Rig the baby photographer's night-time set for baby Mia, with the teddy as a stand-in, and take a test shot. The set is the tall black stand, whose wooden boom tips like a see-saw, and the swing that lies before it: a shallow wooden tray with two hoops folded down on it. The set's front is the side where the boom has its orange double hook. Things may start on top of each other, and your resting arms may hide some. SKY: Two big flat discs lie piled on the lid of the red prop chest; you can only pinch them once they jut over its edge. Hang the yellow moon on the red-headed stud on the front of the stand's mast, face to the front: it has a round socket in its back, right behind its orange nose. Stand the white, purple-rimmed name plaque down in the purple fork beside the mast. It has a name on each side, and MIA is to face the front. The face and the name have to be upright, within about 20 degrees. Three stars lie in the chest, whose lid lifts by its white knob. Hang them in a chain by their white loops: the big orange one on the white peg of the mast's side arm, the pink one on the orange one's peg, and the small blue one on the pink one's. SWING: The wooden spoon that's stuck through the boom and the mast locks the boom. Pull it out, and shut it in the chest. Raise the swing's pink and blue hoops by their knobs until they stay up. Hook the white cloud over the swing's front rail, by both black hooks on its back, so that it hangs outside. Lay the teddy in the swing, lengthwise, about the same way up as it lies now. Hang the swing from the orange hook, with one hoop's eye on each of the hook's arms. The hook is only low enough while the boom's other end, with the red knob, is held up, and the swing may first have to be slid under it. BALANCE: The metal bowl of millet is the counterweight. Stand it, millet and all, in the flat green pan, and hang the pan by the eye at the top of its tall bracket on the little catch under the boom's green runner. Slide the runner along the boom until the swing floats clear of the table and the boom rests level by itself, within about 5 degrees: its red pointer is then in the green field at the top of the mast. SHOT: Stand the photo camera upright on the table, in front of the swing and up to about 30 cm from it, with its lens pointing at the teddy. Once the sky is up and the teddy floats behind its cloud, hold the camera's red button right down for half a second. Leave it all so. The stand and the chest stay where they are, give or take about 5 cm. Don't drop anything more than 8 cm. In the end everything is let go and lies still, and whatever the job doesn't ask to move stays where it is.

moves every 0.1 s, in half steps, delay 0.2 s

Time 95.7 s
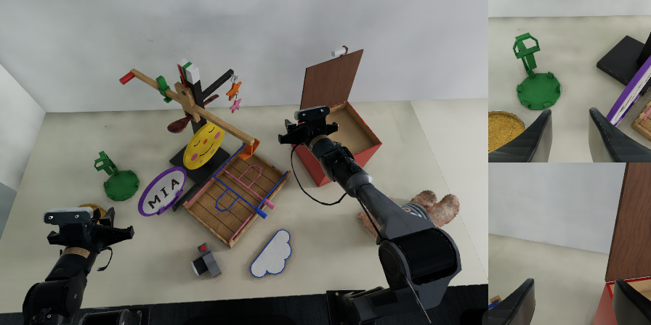C561 R543666374473547584596501530056 L423660302494553585600503505024

R606520473445510486500
R606532469441504490500
R600558467438496492500
R593578464438492494500
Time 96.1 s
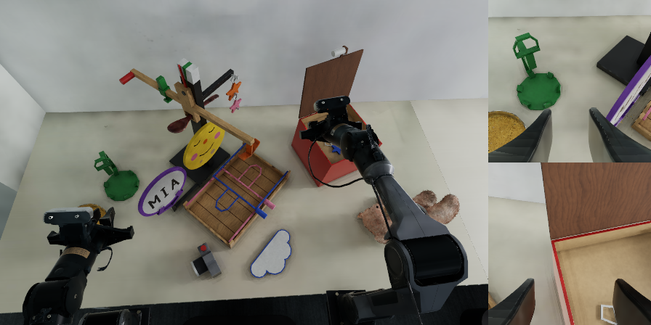C561 R560666371486571569598499521056 L423660302494553585600503505024

R575584465444488494500
R560580468450488497500
R538550478470492498500
R519522487484496499500
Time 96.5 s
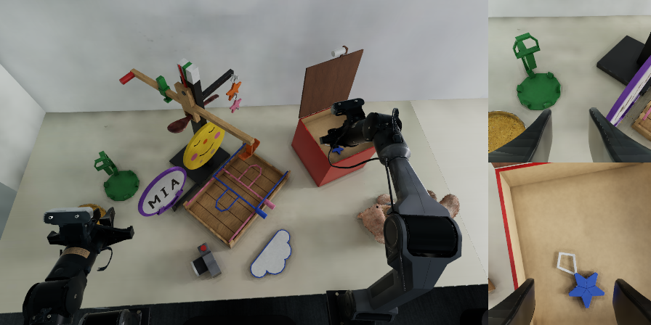C561 R574677367487590542597503524056 L423660302494553585600503505024

R508502497
R506496500
R506498498
R506500498
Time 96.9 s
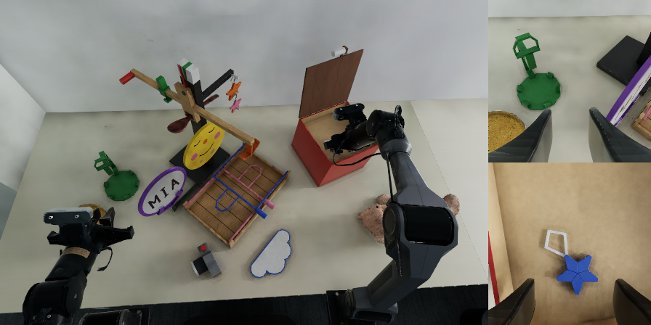C561 R577682365486593533596505527056 L423660302494553585600503505024

R506500498
R506500500
R504500500
hold
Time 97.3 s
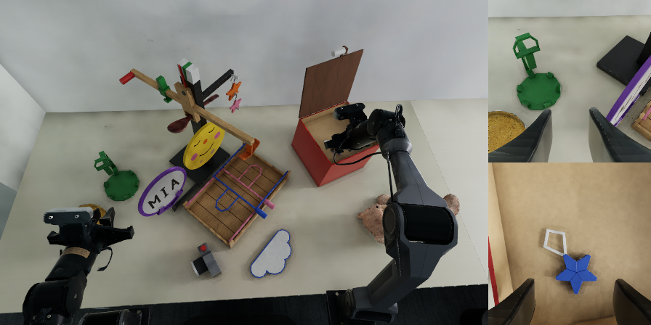C561 R577682365486593533596505527056 L423660302494553585600503505024

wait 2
R502512498
R502526498
R502524498
R500528502
R500526504
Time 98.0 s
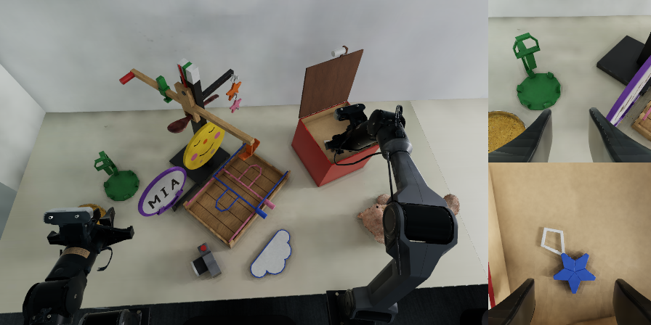C561 R577683365486594532596505527056 L423660302494553585600503505024

R500526506
R498520504
R496518504
R496518506
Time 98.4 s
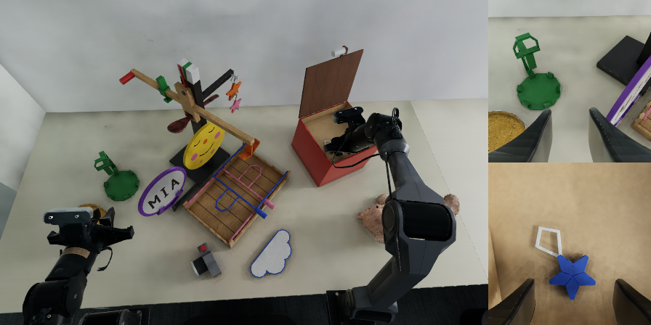C561 R578686365487594532596505527056 L423660302494553585600503505024

R496520506
R494524506
R494518504
R492512503
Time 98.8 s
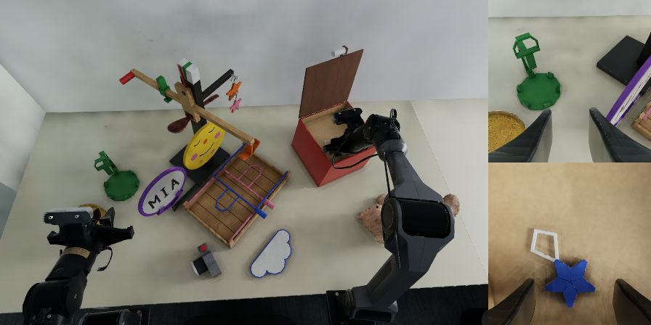C561 R578689366487594532596504527056 L423660302494553585600503505024

R492508501
R492506501
R492506501
R492506499
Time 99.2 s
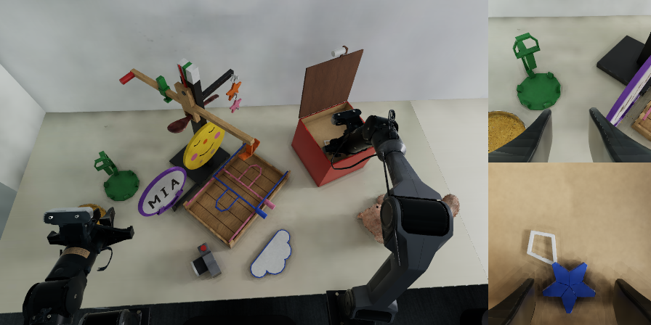C561 R578690367487594532596505527056 L423660302494553585600503505024

R494504500
R496502500502500500471
R498502498500500500471
R498502498500500500485
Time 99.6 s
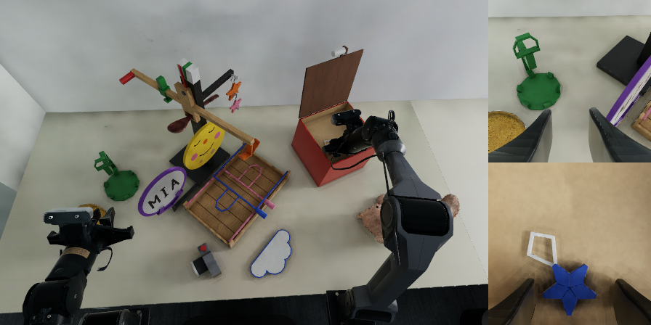C561 R578690367486593533596505526049 L423660302494553585600503505024

R500502498500500500490
R500502498500500500490
R500502498498500500490
hold
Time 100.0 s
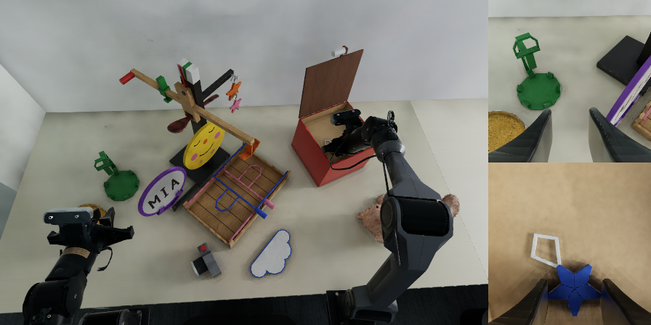C561 R578690367486593533596505526037 L423660302494553585600503505024

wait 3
R503474492
R503448488
R492418497512508503490
R483392513530516504490
R458382531547526511490
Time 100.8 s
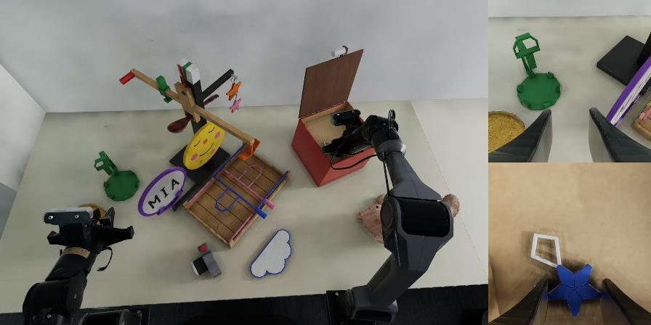C561 R577688365485594530596507526037 L423660302494553585600503505024

R435388538559532516490
R406416534561530524490
R386438530558526530490
R376458528554518536490
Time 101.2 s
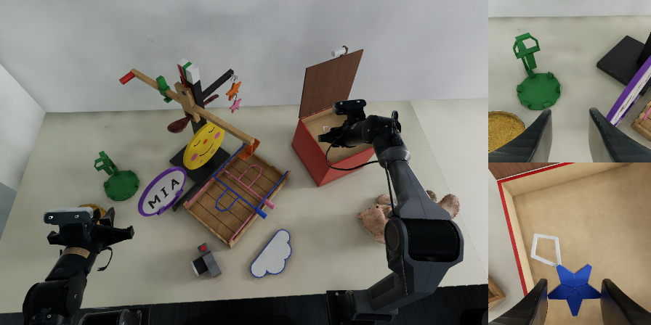C561 R569674367486584552599508514037 L423660302494553585600503505024

R370468525553512540490
R370476525551504544490
R370478527549500549490
R372482530547492551490
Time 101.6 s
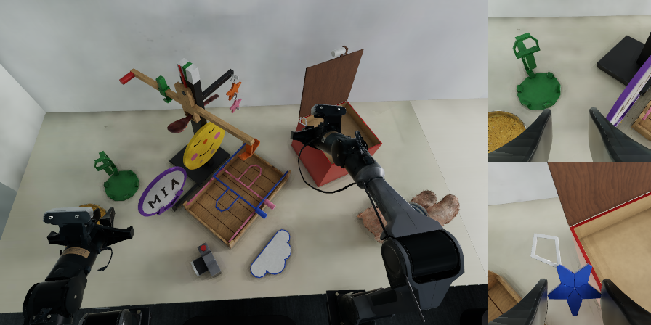C561 R549673369479565573597523508037 L423660302494553585600503505024

R374492530542488557490
R374496528538480561490
R372496528536476561490
R384488524532474558490
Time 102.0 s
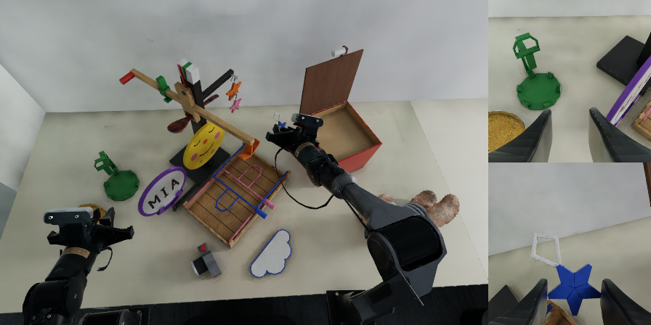C561 R529675373463539584587546517037 L423660302494553585600503505024

R396482523530474554490
R410472524529476548490
R418468523527476544490
R447466513520484529490
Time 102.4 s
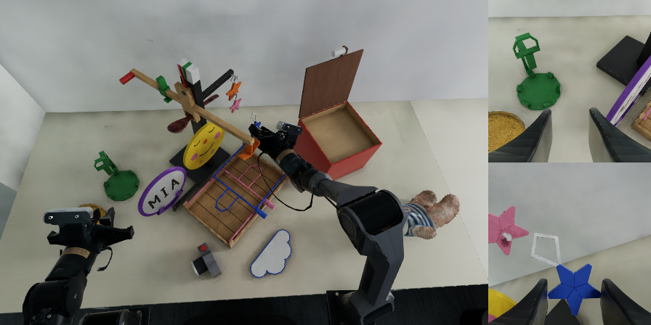C561 R512681378445514582567566534037 L423660302494553585600503505024

R472466506515490517490
R488468503511496509490
R492468503510498507490
R494472502508498505490
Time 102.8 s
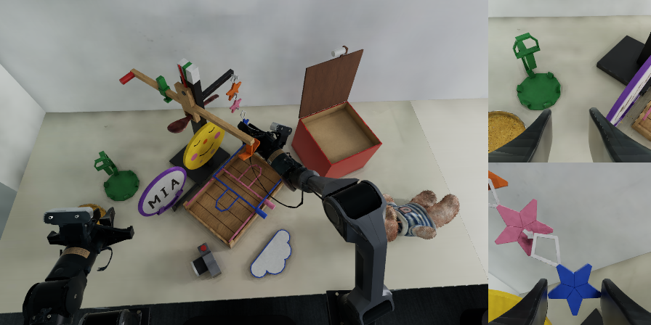C561 R504681380438501578555572543037 L423660302494553585600503505024

R494472502508498505490
R494476502508498505490
R496482500506498502490
R498490500
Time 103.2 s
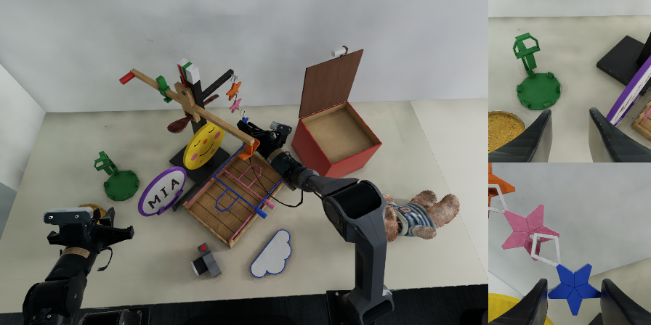C561 R504680380438498578554572544037 L423660302494553585600503505024

R498496500
hold
hold
hold
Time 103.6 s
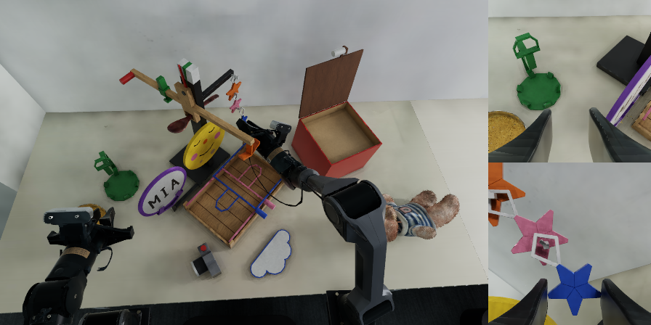C561 R503678380437497578553571546037 L423660302494553585600503505024

hold
R496498504502502500490
R491498507
R494500506
R498506506
R502512506
R502512506
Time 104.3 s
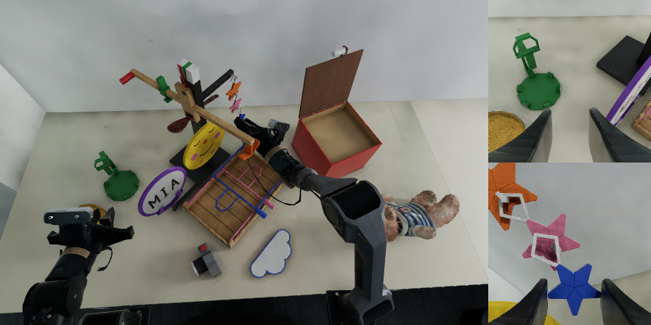C561 R502676381436494577552571548037 L423660302494553585600503505024

R502512506
R502514506
R502514506
R504516506
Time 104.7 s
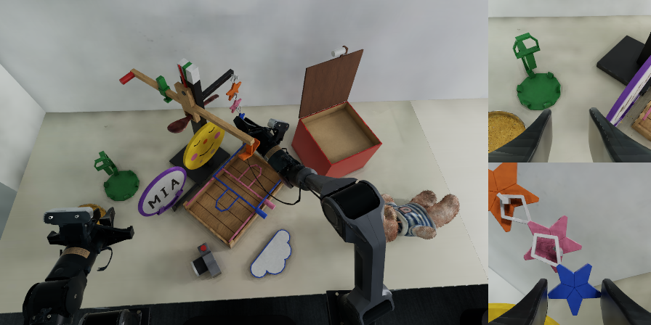C561 R501676381437494577552570548037 L423660302494553585600503505024

R502514504
R500508502
R500502502
R498500502
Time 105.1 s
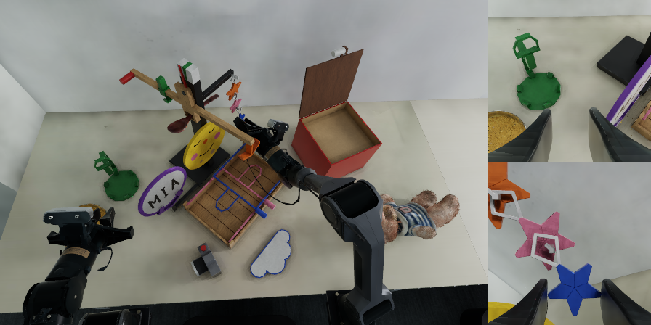C561 R502677381437495578553571547037 L423660302494553585600503505024

hold
R498500502
hold
hold
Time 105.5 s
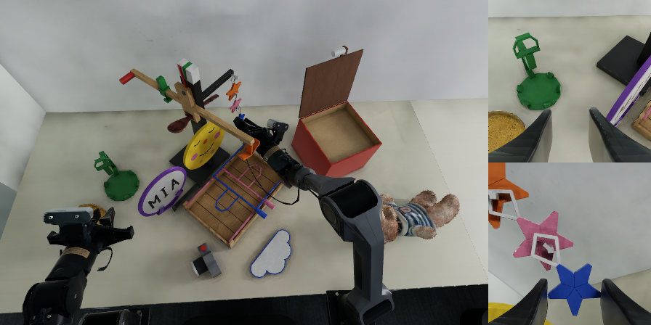C561 R501678382437496578553570547037 L423660302494553585600503505024

R498500502
hold
hold
R498500502
hold
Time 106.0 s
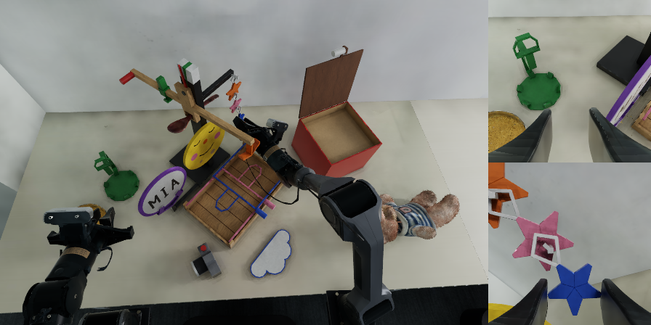C561 R501678382437496578553570547037 L423660302494553585600503505024

hold
R498500502
hold
hold
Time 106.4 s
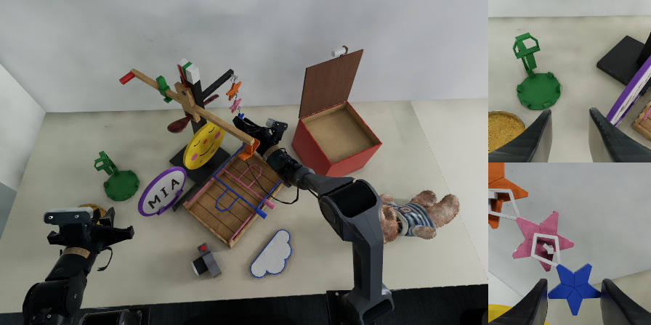C561 R501678382437496578553570547037 L423660302494553585600503505024

R498500502
hold
hold
R496500504
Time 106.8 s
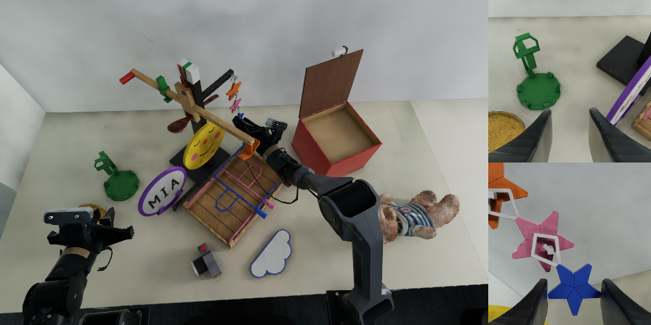C561 R501678382437496578553570547037 L423660302494553585600503505024

R494500506
R494500506
R494500506
R496500504
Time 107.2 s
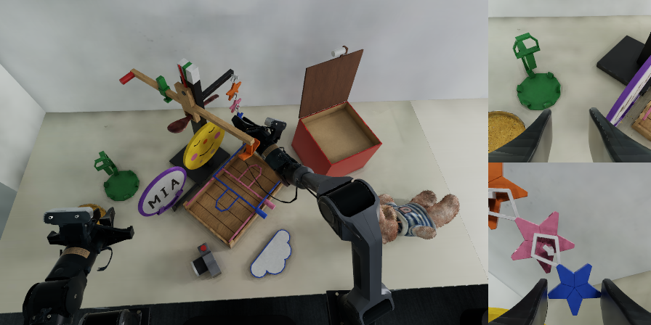C561 R500678383437496578553570547037 L423660302494553585600503505024

hold
hold
hold
R500506500500502500490
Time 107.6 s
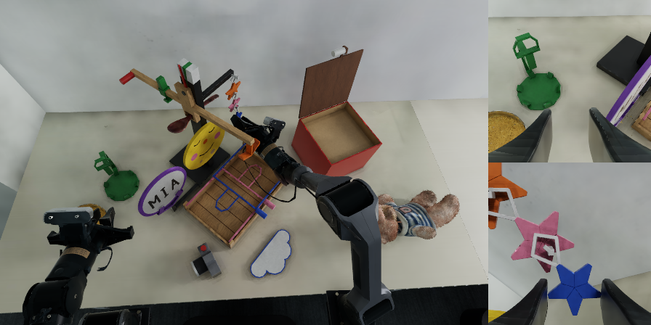C561 R499678384437496578553570547037 L423660302494553585600503505024

R500510500
R498514502
R498516502
R498508500
hold
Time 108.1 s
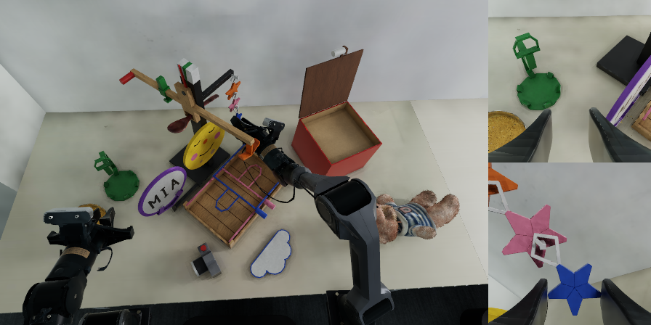C561 R499680384438497579554571546037 L423660302494553585600503505024

hold
hold
R500502498500500500515
R500502498500502500515
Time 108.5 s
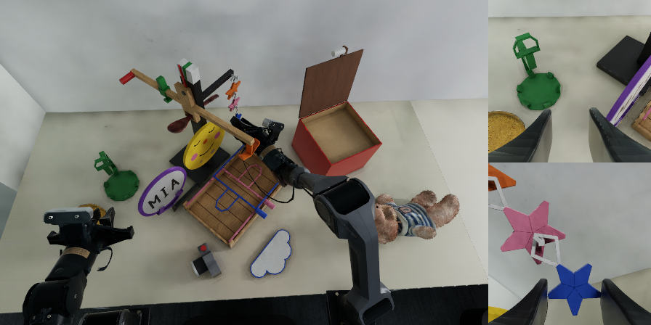C561 R499680384438496579554571546037 L423660302494553585600503505024

R500500498500500500509
hold
hold
hold
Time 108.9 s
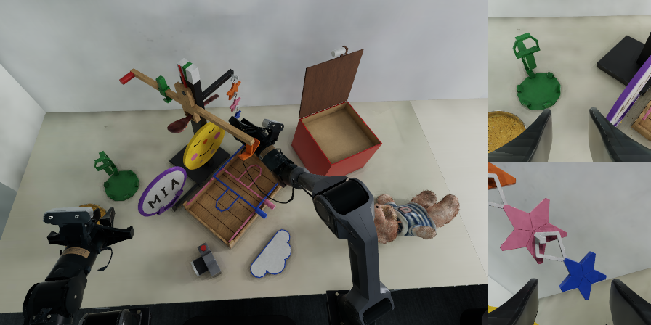C561 R499680384439496579554571546051 L423660302494553585600503505024

R518502477
R533502456
R524510433507494488485
R511512423516488477485
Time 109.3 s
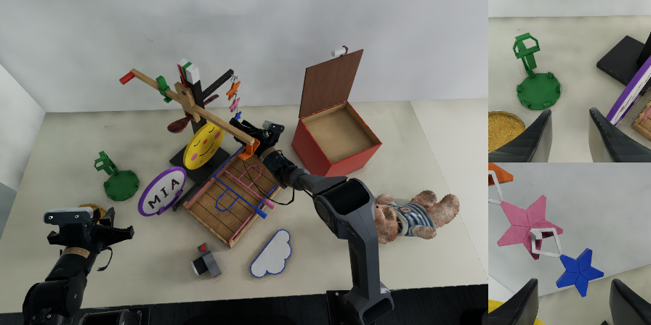C561 R500682382438497579554571545051 L423660302494553585600503505024

R484524417525480462493
R462534411529472450500
R446534410534468444500
R436530408536464444500
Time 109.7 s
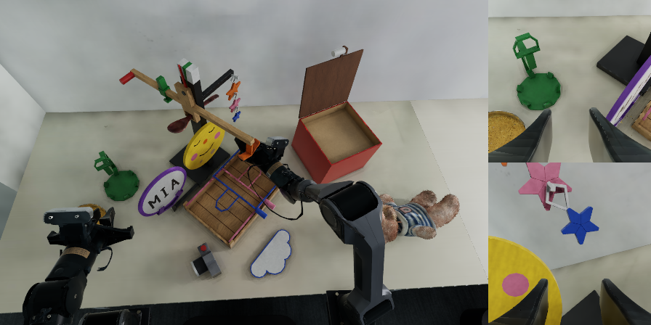C561 R502687370433501574560560553036 L423660302494553585600503505024

R432518409536464444500
R432512411536464444500
R434502413536466444500
R436496414536466444500
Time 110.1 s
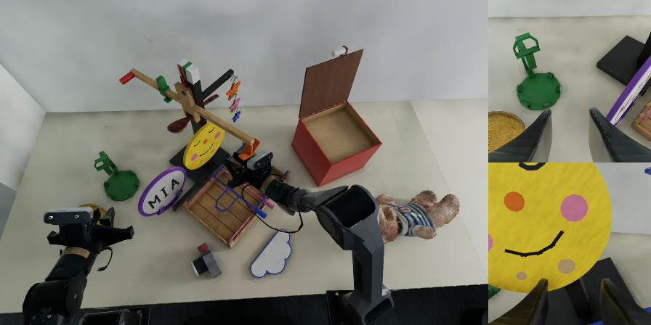C561 R492691355421512560561529574036 L423660302494553585600503505024

R437484418538466444500
R441474420538466444500
R447458426540468445500
R448442434544468447500
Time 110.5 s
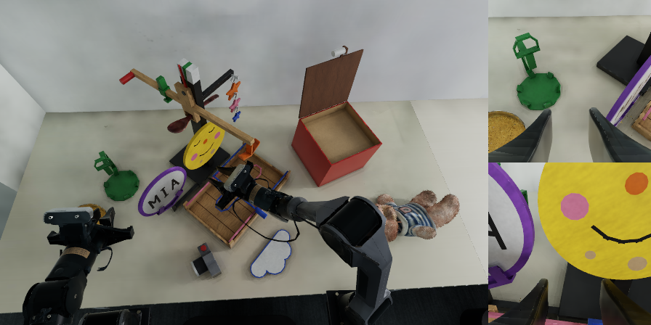C561 R481690341416526547548495588036 L423660302494553585600503505024

R452424445547472449500
R455416453549474449500
R462410469553478449500
R467406484555482452500
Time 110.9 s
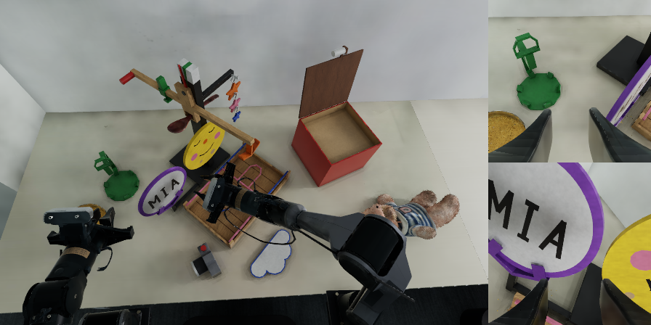C561 R472680330417541539524463590036 L423660302494553585600503505024

R475402508559488454500
R484400527561492456500
R494404556561498460500
R503410576561502464500
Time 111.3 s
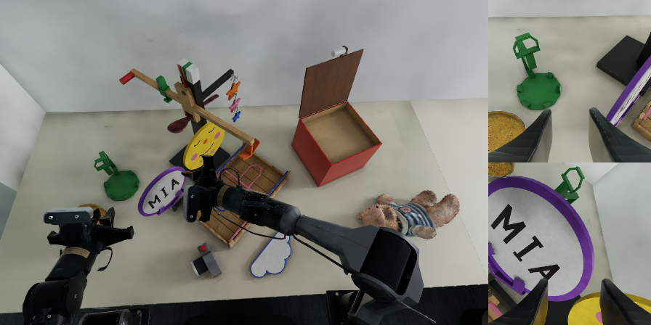C561 R465665328424549543500433574036 L423660302494553585600503505024

R508432589552506471500
R510458593542508475500
R516474595536508478500
R518476595531510480500
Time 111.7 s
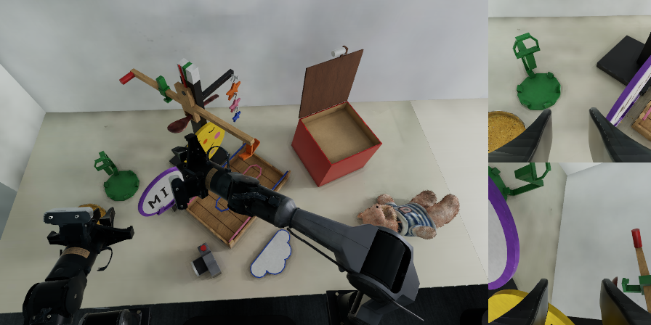C561 R463651338431545557485414549036 L423660302494553585600503505024

R514482565521508485500
R512488537511506493500
R509492517504504496500
R509494513
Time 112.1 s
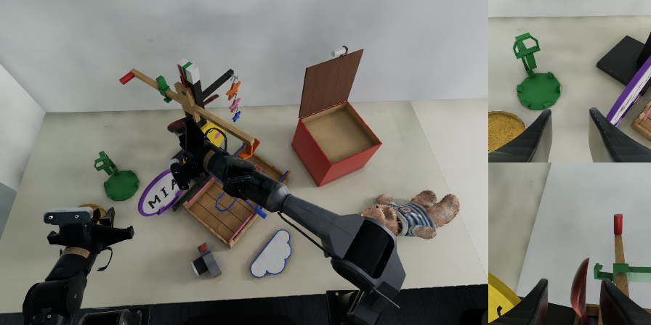C561 R463648349437542565477409536036 L423660302494553585600503505024

R509494513
R509494513
R507496509
R506498506
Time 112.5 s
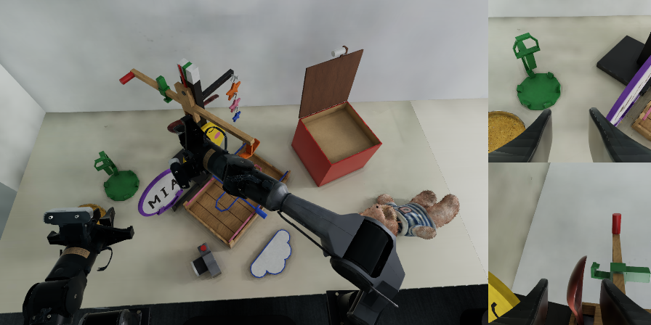C561 R464648350437542566475409534036 L423660302494553585600503505024

hold
hold
hold
hold
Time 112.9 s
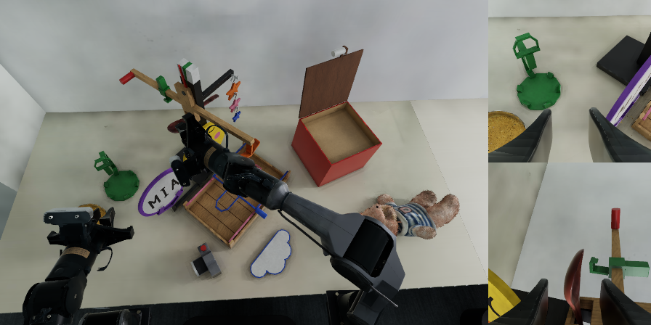C561 R464647351438542567476409534036 L423660302494553585600503505024

hold
R489506513
R480510527500502502500
R476512532
R484508523
R487506517
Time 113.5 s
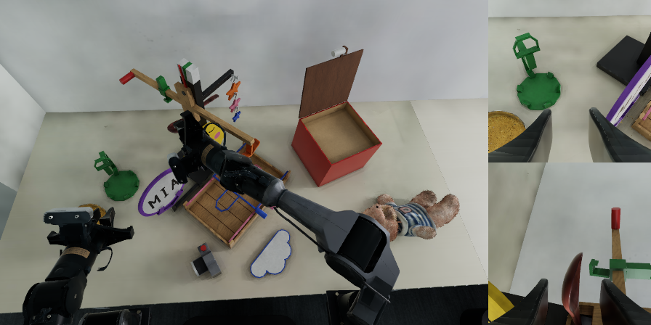C561 R462648354438541567477409535036 L423660302494553585600503505024

R487504515
R487504515
R489506513
R489506511
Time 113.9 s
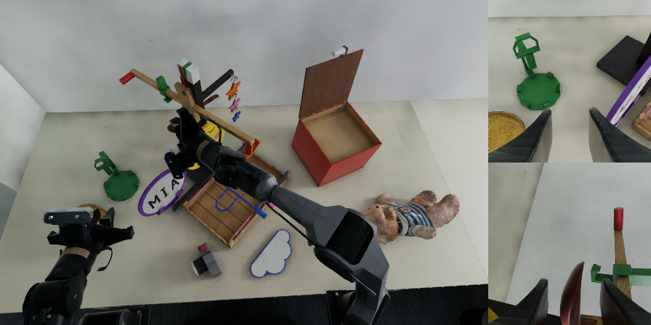C561 R460650357438541567478409535036 L423660302494553585600503505024

R489504511
R489504511
R493502510
R496500506
